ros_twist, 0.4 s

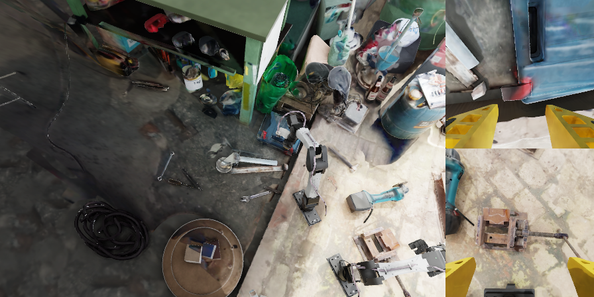R 271 -242 374, 44 0 -90, 3 -100 1, 94. L 78 605 140, 4 15 -99, 79 59 13, 47. Camera -633 -22 1775, 17 41 -90, 93 -38 0

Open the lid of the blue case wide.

right_twist: {linear: {x: 0.000, y: 0.000, z: 0.000}, angular: {x: 0.00, y: 0.00, z: 0.00}}
right_gripper: {position: 0.094}
left_twist: {linear: {x: -0.076, y: 0.083, z: -0.084}, angular: {x: 0.00, y: -0.04, z: 0.11}}
left_gripper: {position: 0.043}
